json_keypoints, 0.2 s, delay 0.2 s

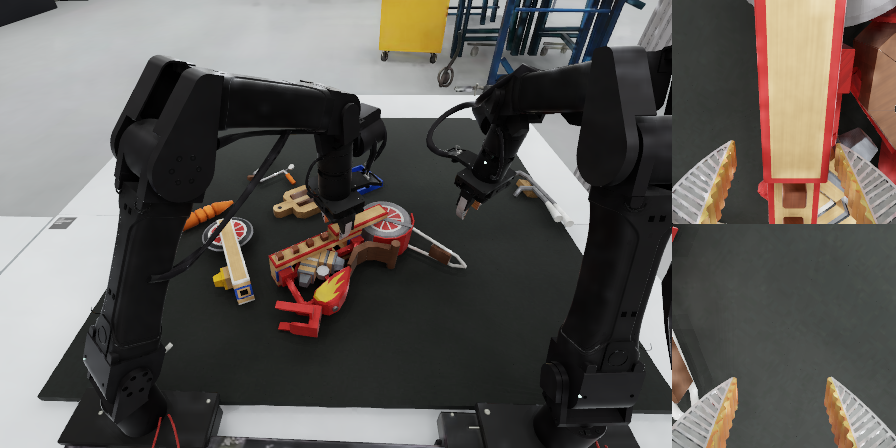R 392 -244 110, 13 9 -99, 65 -76 2, 43. L 336 29 106, 11 2 -99, -82 -57 -10, 50. Camera -195 -3 566, 75 4 -66, 4 -100 -1
{"right": {"points": [376.7, -254.2, 228.5, 371.5, -219.7, 109.4, 412.6, -267.6, 110.5]}, "left": {"points": [322.2, 26.2, 225.0, 307.1, 8.6, 102.1, 364.6, 48.5, 109.5]}}

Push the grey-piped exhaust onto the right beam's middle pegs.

{"right": {"points": [448.9, -361.4, 210.4, 470.1, -299.8, 103.8, 500.4, -361.8, 96.6]}, "left": {"points": [313.2, 73.1, 261.4, 300.2, 27.1, 145.9, 343.4, 82.3, 140.4]}}
